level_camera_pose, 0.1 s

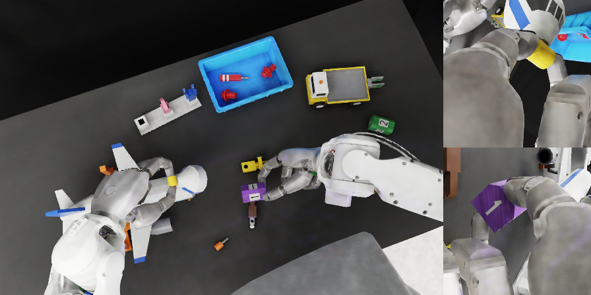R 95 915 91, -60 50 -62, 4 -76 -65, 26, tips -41 -82 195, -39 -118 196, -19 -80 96, 0 -82 92, 20 -87 81. L -96 815 100, 61 77 18, -29 0 96, 15, tips -39 89 192, -39 112 195, -17 78 100, 1 80 93, 21 83 84. Camera 998, 0 98 20, 100 0 0
R524729273440550438504424435026t500500500i500500500m500500500r500500500l500500500 L476704275561577518471500596015t500500500i500500500m500500500r500500500l500500500

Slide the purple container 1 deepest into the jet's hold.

R520728273441546434504420440000 L476704275561577519471500596010
